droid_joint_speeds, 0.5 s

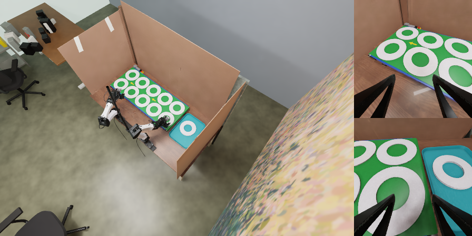R joints -12 68 28 -1 -7 -5, 332 -300 125, 78 -6 -63, -8 -100 0, 71. L joints 28 28 30 -36 1 0, 208 355 213, 75 37 -54, 44 -90 0, 72. Camera -278 -984 2001, 34 30 -89, 66 -75 0

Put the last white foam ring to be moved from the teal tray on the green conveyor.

[0.13, -0.77, -0.01, -0.68, 0.00, 0.01, 0.24, 0.00, 0.00, 0.00, 0.00, 0.00, 0.00, 0.23]
